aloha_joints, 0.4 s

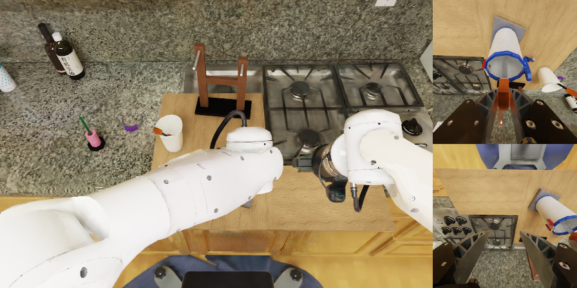R joints 89 -35 -56 -122 14 -43 69, 377 -212 244, 43 0 -91, -1 100 -1, 59. L joints -80 -91 44 -108 -33 -12 -45, 428 -34 223, 59 2 -80, -5 100 -1, 12. Camera -3 -2 877, 57 4 -82, 3 -100 -3
[-1.390, -1.594, 0.766, -1.876, -0.569, -0.213, -0.779, 0.14, 1.555, -0.605, -0.985, -2.129, 0.242, -0.756, 1.209, 0.70]

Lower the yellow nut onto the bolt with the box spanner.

[-1.347, -1.404, 0.789, -1.984, -0.234, -0.358, -0.586, 0.00, 1.555, -0.605, -0.985, -2.129, 0.242, -0.756, 1.209, 0.70]
